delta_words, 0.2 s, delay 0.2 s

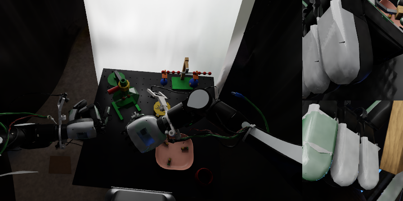R -16 636 251, 0 100 3, 89 -1 45, 16, tips 39 93 69, 39 51 73, 24 75 5, 40 72 -8, 55 71 -20. L -193 658 360, 20 52 83, 96 4 -26, 68, tips 15 -119 83, 15 -25 86, 14 -73 18, 31 -74 7, 48 -74 -3. Camera 740, 1 86 51, 100 -1 0

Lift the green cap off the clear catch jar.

R left 1 down 1 near 1 tipaway 0 close 16t500500500 L left 33 away 42 tipnear 2 ccw 7 tipleft 2 close 7t500502500i500499500
